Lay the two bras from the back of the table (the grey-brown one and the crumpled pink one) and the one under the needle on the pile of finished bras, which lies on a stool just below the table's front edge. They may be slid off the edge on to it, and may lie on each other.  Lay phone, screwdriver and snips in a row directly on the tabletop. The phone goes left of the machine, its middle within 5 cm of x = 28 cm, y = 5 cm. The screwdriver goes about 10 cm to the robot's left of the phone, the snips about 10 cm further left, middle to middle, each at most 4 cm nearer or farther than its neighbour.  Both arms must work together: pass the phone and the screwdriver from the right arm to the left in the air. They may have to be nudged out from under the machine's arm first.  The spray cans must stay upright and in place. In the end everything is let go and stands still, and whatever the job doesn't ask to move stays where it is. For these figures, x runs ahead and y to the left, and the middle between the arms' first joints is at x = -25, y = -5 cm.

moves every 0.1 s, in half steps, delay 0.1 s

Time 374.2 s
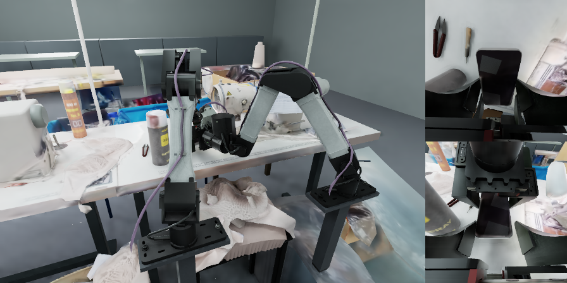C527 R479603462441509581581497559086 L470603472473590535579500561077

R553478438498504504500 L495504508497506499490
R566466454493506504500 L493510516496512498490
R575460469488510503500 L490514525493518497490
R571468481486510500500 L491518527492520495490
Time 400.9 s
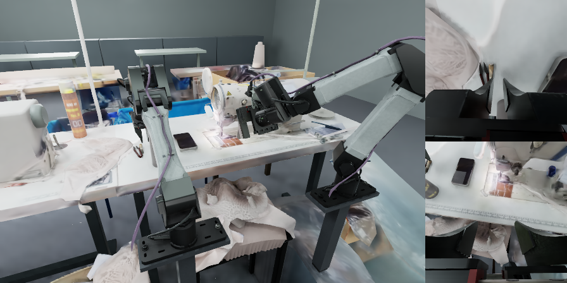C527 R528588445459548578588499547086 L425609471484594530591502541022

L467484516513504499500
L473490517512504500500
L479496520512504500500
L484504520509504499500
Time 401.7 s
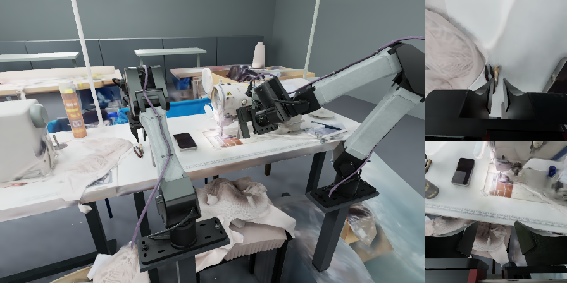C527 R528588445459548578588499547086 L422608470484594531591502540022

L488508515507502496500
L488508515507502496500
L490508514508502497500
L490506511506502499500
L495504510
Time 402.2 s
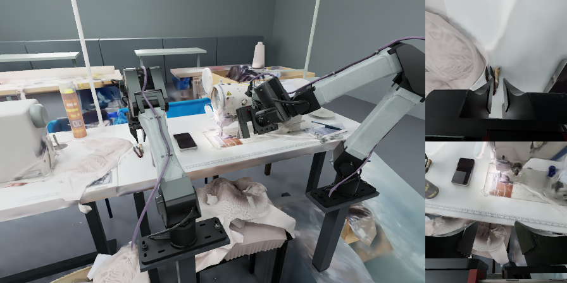C527 R528588445459548578588499547086 L421609471486594532592500540022

L498504508
L500504507
L501504502
hold
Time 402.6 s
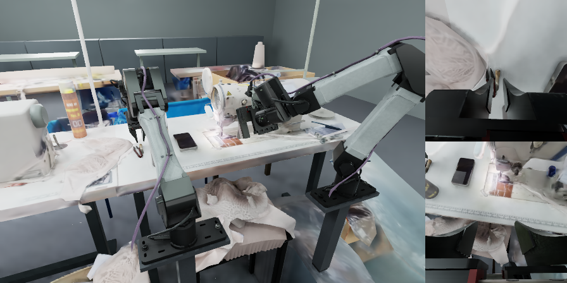C527 R528588445459548578588499547086 L420609472486593535592499539022

hold
L501502497
L502502496
L502502496
L502502496
L502502496
L502502496
L502502496
L502502496
L500502496
hold
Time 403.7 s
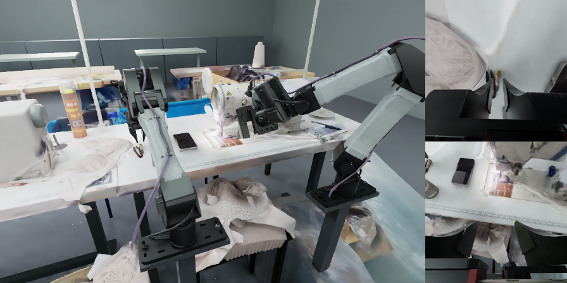C527 R528588445459548578588499547086 L420609472486593535592499539022

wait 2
L500502500
L501506502497500499500
L499512506496500498500
L497518507493500497500
L495516508493498497500
L499510506
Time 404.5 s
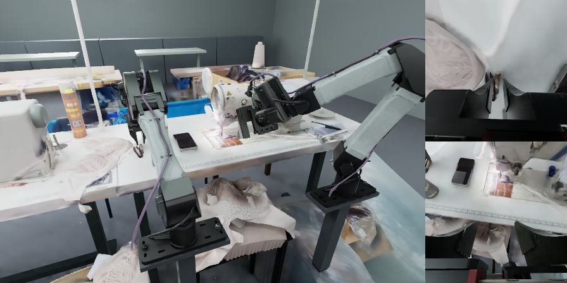C527 R528588445459548578588499547086 L420612473487593533592499539022

L499504503
L500500500
L498500501
L498502501
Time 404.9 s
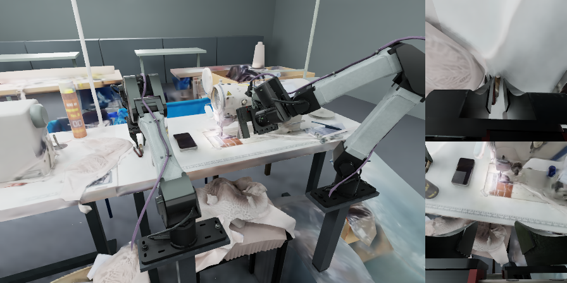C527 R528588445459548578588499547086 L419615473487594531592499539022

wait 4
L503502501500502500500
L506502501
L511500503498508501500
L517502504497510499500
L517502504497510499500
L520502502497514499500
L525504498497518499500
L528506496496520498500
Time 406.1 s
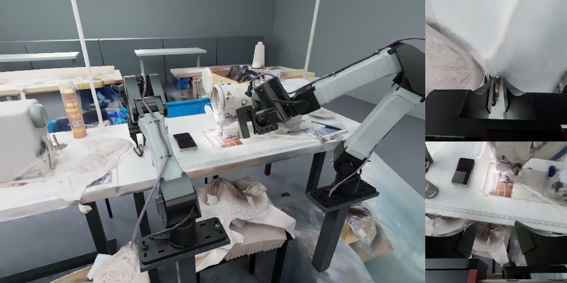C527 R528588445459548578588499547086 L420615474488594531593500537022

L531508493498522497500
L529506494497518495500
L525504491497514495500
L522502491497510495500
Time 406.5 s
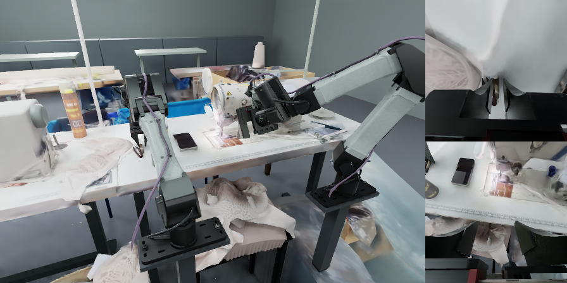C527 R528588445459548578588499547086 L421616474489594532595501531022

L521502492497508495500
L522502491497506495500
L523502488497506495500
L521502489497506495500
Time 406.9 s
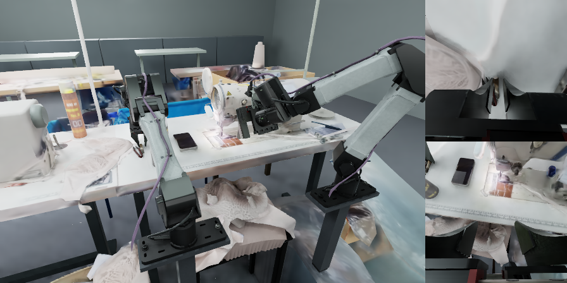C527 R528588445459548578588499547086 L421616474489594533595501530022

L521502489497506495500
L521502489494506494500
L521502489494506494500
L515496493497500495500
L507490500501494497500
L506492499501494497500
L506492499501496497500
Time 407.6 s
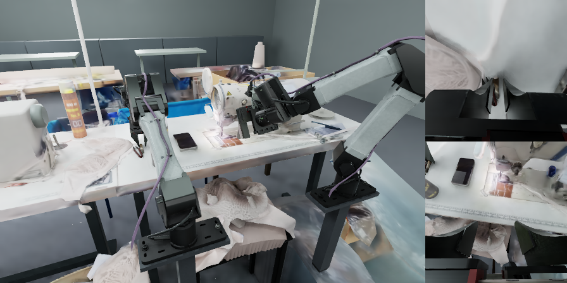C527 R528588445459548578588499547086 L421616474489594533595501530022

L511492498500500496500
L516492495498504497500
L519492493498504497500
L522490491
L522492491
L522492491
L521494492
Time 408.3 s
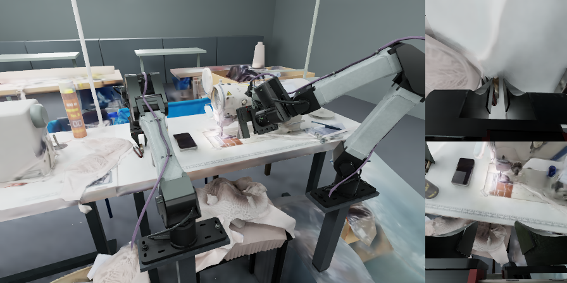C527 R528588445459548578588499547086 L421616474489594533595501530022

L519496493
L520498494
L519500493
L519500493
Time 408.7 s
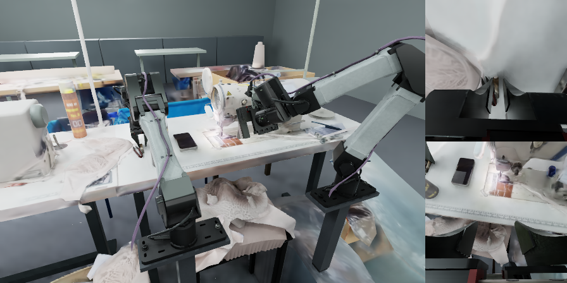C527 R528588445459548578588499547086 L421616474489594533595501530022

L521500492497504495500
L521500492497504495500
L521500492497504495500
L520500494
L519500493
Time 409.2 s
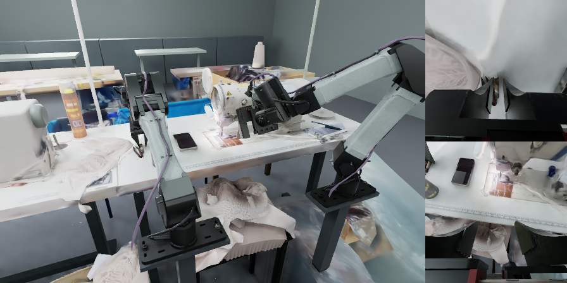C527 R528588445459548578588499547086 L421616474489594533595501530022

L519500493
L517500494
L516500495
L516498495
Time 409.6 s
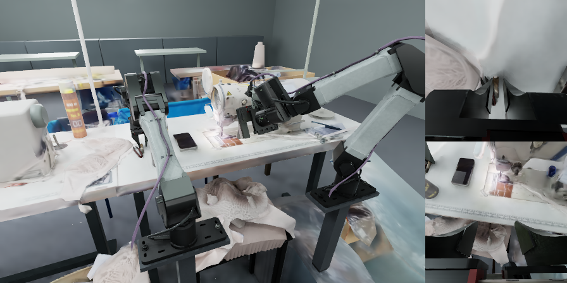C527 R528588445459548578588499547086 L422616474489594533595500530022

L516498495
L510498496498498497478
L502498496501494497478
L497496495500492500489
L494496494500492500489
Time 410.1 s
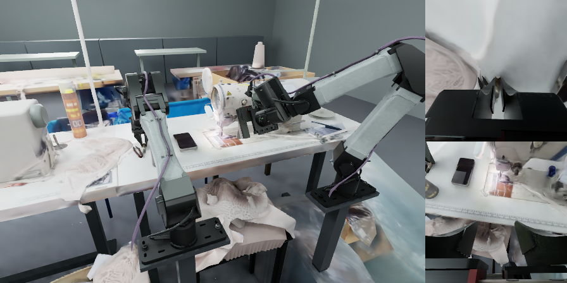C527 R528588445459548578588499547086 L423616474491594533596499529011

L494496494500494500489
L494496494500494500490
L492496495500494500490
L494496494500494500490
L494496494500494500490
L494496494500494500490
L493496497
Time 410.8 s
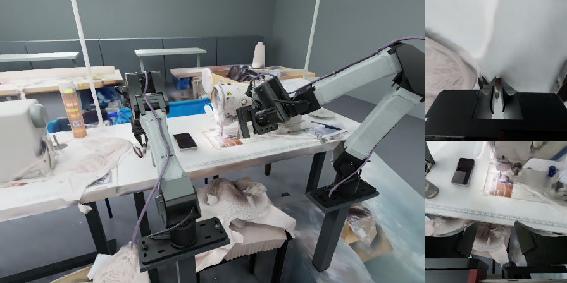C527 R528588445459548578588499547086 L423616474491594533596499530011

L492498498
L492496498
L492496498
L494496499
L496496500
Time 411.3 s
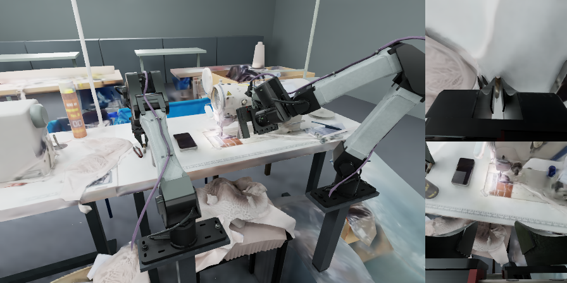C527 R528588445459548578588499547086 L423616474491594533595499531011

L497498499
L496498500
L496496500
L497498499
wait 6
L501490502
L501484502
L506476506
L510468508
L526468515503496501490
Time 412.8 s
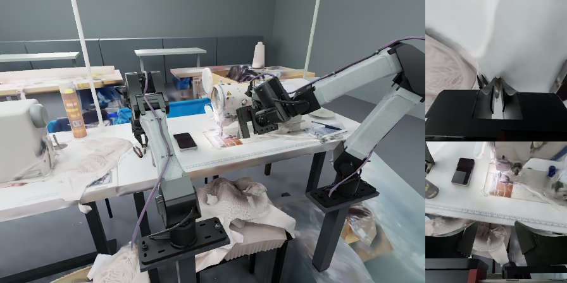C527 R528588445459548578588499547086 L424616473491594532595498531011

L537470529507494503490
L553474540508492505490
L561474544509494504490
L544474536509494504490
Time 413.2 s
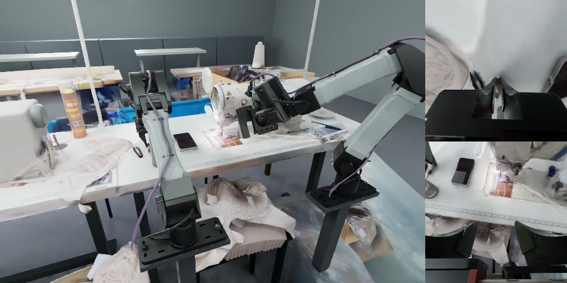C527 R528588445459548578588499547086 L429615474491595529594499534011

L532474532509492504490
L523474528510492505490
L523474528510492505490
L523476528510496505490
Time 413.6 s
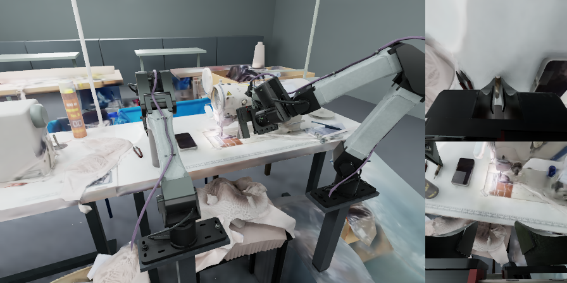C527 R528588445459548578588499547086 L435615476490595529593499536011

L523480526508498505490
L518484524508498505490
L511484521508498505490
L508490521508498502490
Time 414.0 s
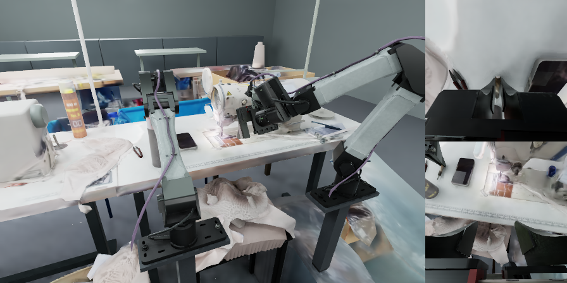C527 R528588445459548578588499547086 L438615477489595529593499538011

L507496522507500503490
L506498520507500503490
L506500520507500503490
L507504522507500503490
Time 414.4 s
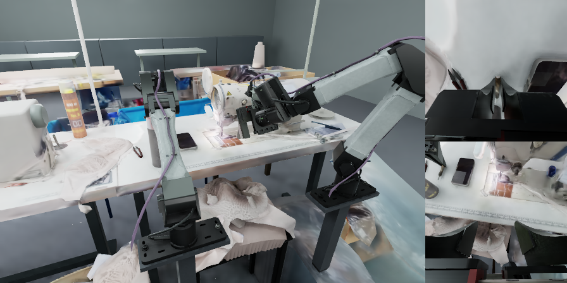C527 R528588445459548578588499547086 L439615477489595529592499539011

L507504522507500503490
L507502522507502503490
L506502520507502503490
L504502521507502503490
L504502521507502503490
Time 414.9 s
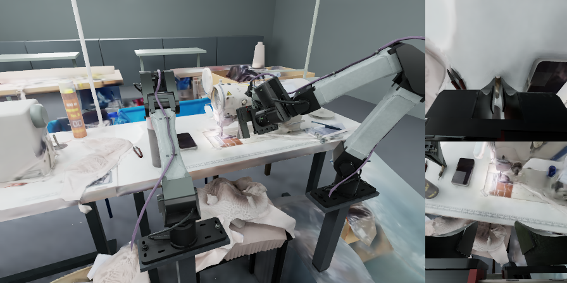C527 R528588445459548578588499547086 L439615477489595528592499539011

L505500523507502503490
L502500522507502503490
L501500521507500503490
L496500517506500501490
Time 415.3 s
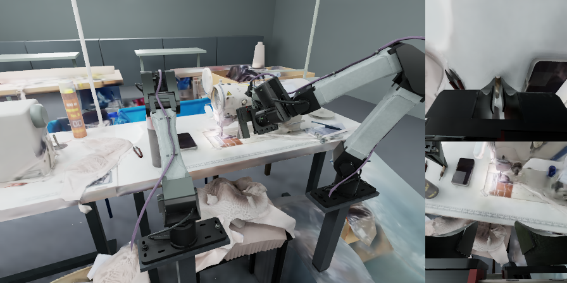C527 R528588445459548578588499547086 L440615478489595529593499538011

L494500513
L495502508
L496504505
L497504499
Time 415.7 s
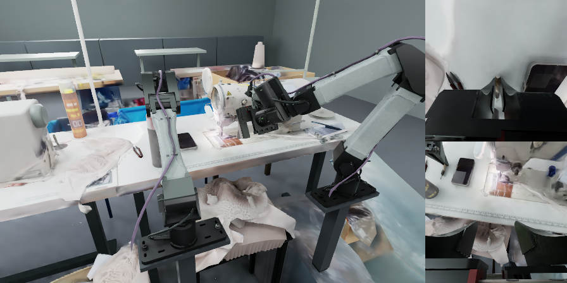C527 R528588445459548578588499547086 L440615479488594531593499538011

hold
hold
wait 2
L499498498500500500520
L499498498500500500520
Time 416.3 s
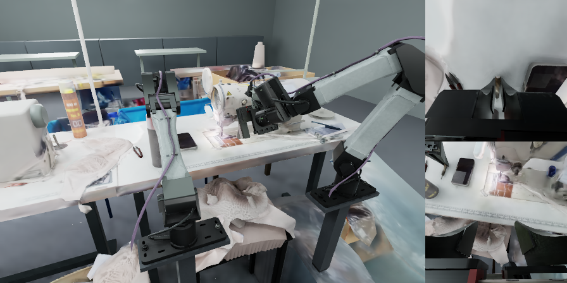C527 R528588445459548578588499547086 L440616480488594531593499538011

L500498500500500500517
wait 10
L501492497
L501482497503500501500
L501464497506500501500
L501444497509500504500
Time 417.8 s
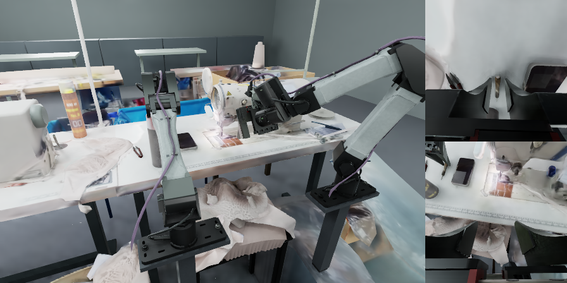C527 R528588445459548578588499547086 L440615480488594531593499538030

L501432497509500504500
L501422497512500504500
L500428496510500505500
L500440496508500505500
L500454493505500504500
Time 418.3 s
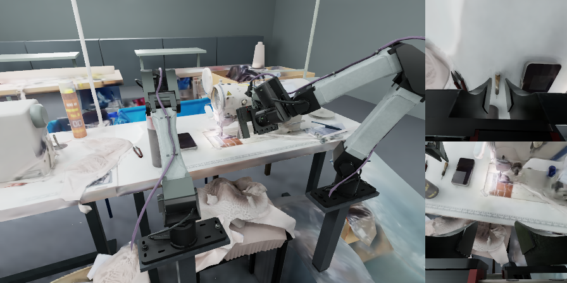C527 R528588445459548578588499547086 L440611481487593535593499538030

L501464490
L501464490
L501464490
L501468490
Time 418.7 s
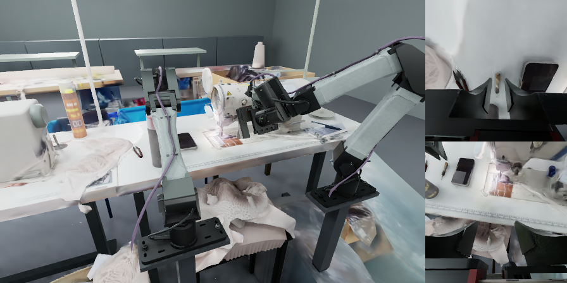C527 R528588445459548578588499547086 L439609481486592536593499538030

L502478492
L503494493
L503508493
L503512493
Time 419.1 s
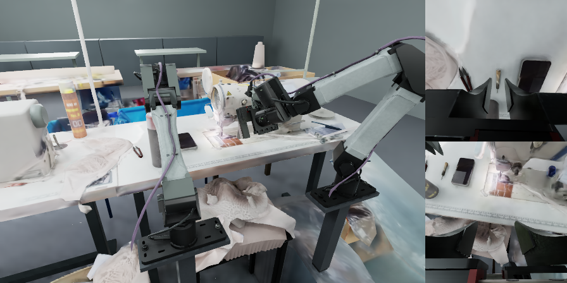C527 R528588445459548578588499547086 L439604480485591538592499538030

L503510498
L502508499
L503506501
L501506502
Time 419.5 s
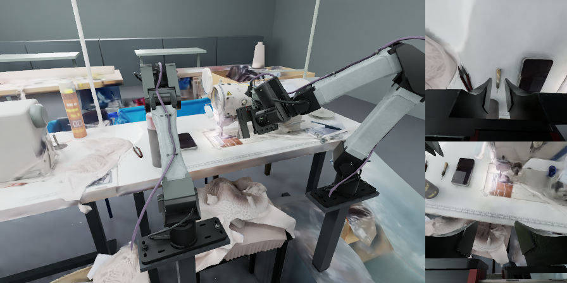C527 R528588445459548578588499547086 L439605479485592536592500538030

L501504502
L501504502
L501504502
L501504502
L501504502
L501504502
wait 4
L491504496499500498513
L482504490499500498513
L458504474496502498508
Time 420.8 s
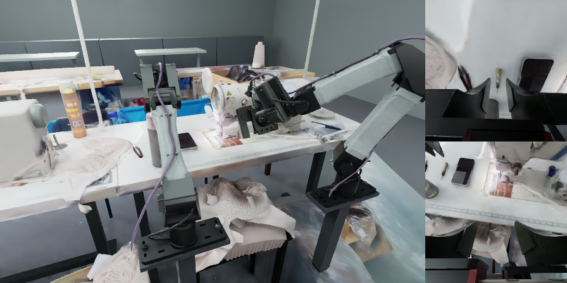C527 R528588445459548578588499547086 L439605479485592536592500538039

L435506460492504495500
L437500464495504496500
L435500456494506494500
L447502457493508493500
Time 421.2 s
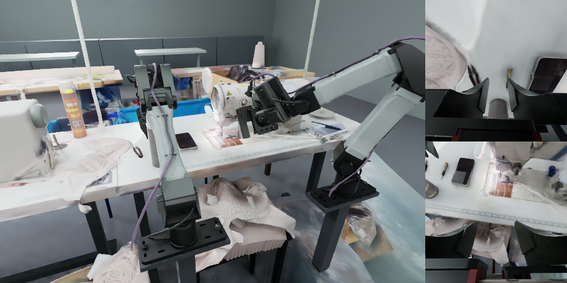C527 R528588445459548578588499547086 L431606475485593534592501539042

L460502459492510491500
L472504459489510490500
L476506461489508490500
L478508464489506490500
